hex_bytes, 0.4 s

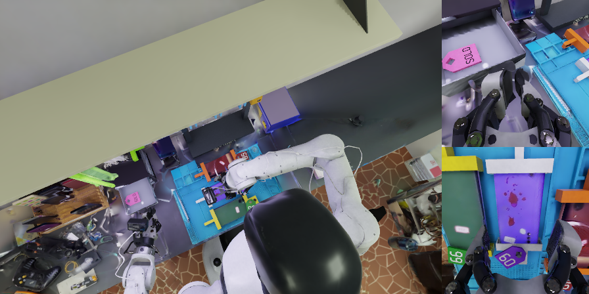R 9 1170 130, -28 95 -12, -41 0 91, 89. L -280 1092 32, 3 34 94, 100 0 -3, 0. Camera 1228, 0 96 27, 100 0 0

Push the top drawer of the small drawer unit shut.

8388049758008008003FA89773099E800800800FFF
